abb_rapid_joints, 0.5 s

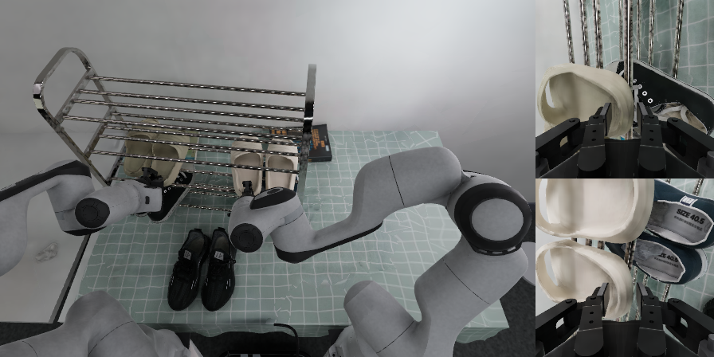R joints 125 -46 -73 -148 -103 112 154, 415 23 242, 72 4 -69, -69 -4 -73, 31. L joints -44 -28 65 -155 108 179 -26, 465 318 244, 68 -10 -72, -71 11 -69, 30. Camera -84 -36 1091, 55 0 -83, -2 -100 -1
T_ROB_R: MoveAbsJ [124.9,-46.0,-73.2,-147.6,-102.9,111.8,154.1], vmax, fine, tool0;
T_ROB_R: g_MoveTo 31.3;
T_ROB_L: MoveAbsJ [-43.6,-28.4,65.2,-155.2,108.1,178.5,-26.3], vmax, fine, tool0;
T_ROB_L: g_MoveTo 29.6;

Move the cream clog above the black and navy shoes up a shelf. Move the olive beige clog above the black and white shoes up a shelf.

T_ROB_R: MoveAbsJ [125.6,-48.2,-72.9,-148.0,-103.4,109.5,153.8], vmax, fine, tool0;
T_ROB_R: g_MoveTo 0.1;
T_ROB_L: MoveAbsJ [-41.0,-28.5,63.7,-156.1,105.9,179.5,-23.5], vmax, fine, tool0;
T_ROB_L: g_MoveTo 0.0;
